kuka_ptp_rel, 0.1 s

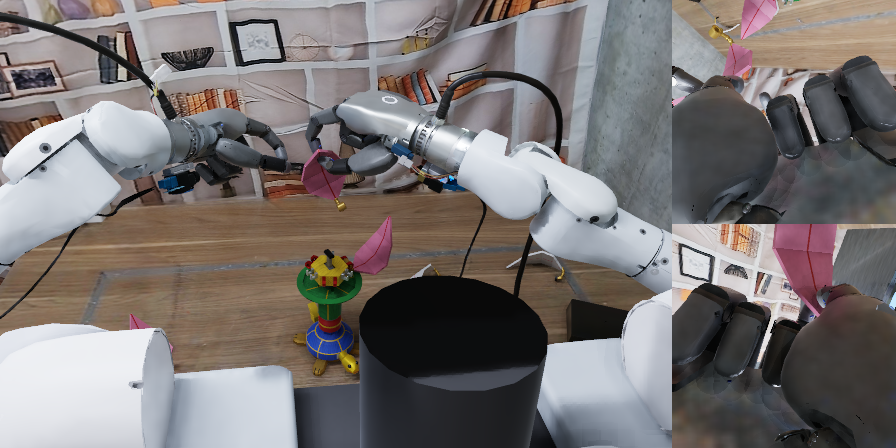R joints -33 -60 -27 -145 -20 -15 14, 470 33 433, 33 62 -71, -74 -30 -60, 1, tips -26 -166 220, -24 -173 221, -7 -148 128, 12 -151 122, 32 -151 116. L joints 28 66 8 -150 -28 61 -21, 486 76 418, 6 -72 -69, 97 20 -13, 24, tips -40 151 230, -41 184 230, -12 147 136, 10 150 133, 29 151 125. Camera -204 71 813, 80 -8 -59, -10 -99 0

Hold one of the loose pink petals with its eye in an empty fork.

R: GRIP(0.0)
L: PTP_REL {A1 1.21, A2 -1.05, A3 1.07, A4 -0.55, A5 0.94, A6 -0.09, A7 2.89}
L: GRIP(23.4)
